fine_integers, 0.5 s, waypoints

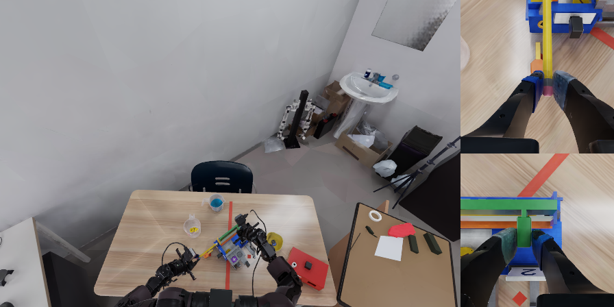R 389 -52 118, 46 40 -79, 66 -75 1, 12. L 249 150 94, 54 -61 -58, -75 -66 -1, 8. Camera -66 -15 1238, 67 3 -74, 5 -100 1
38912,-5198,11829,-25980,-9835,-8912,1196,24886,14994,9403,22749,-10354,11832,825

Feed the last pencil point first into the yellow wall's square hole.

38911,-5197,11824,-25981,-9845,-8909,0,25780,13780,9393,22663,-10327,11774,0
